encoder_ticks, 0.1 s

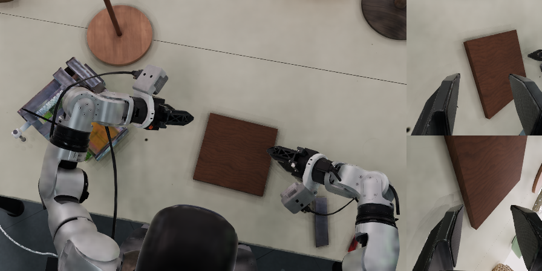R joints -50 -56 40 30 -57 -65 0, 303 -107 44, 23 76 -61, 12 60 79, 45. L joints -48 42 -3 12 -99 85 16, 326 99 91, 33 -64 -69, -27 -77 58, 47. Camera 2 -30 1117, 28 7 -96, 25 -97 0
1480,1411,2505,2388,1400,1304,2053,45,1501,2528,2013,2188,921,3015,2235,47

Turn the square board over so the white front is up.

1476,1381,2558,2413,1849,1361,2415,45,1477,2455,1958,2268,986,2941,2171,54
